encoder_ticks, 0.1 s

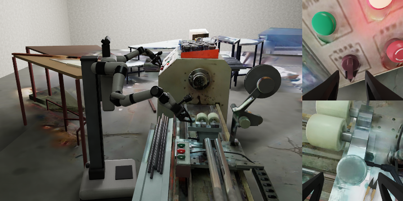R joints 1 53 39 -97 24 55 -45, 527 -577 262, 76 2 -65, 2 -100 -2, 75. L joints 8 70 45 -102 17 35 -68, 520 549 341, 68 -16 -72, -50 -81 -29, 35. Torso joints 600. Base. Camera 139 -2022 915, 10 93 -34, 99 -11 0
2057,2649,2494,941,2324,2678,1536,75,2143,2847,2558,888,2241,2449,1270,35,600,0,0,2048

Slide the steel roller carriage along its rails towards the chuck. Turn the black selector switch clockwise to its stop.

2044,2644,2478,954,2320,2669,1541,75,2134,2846,2540,894,2241,2443,1279,36,600,0,0,2048
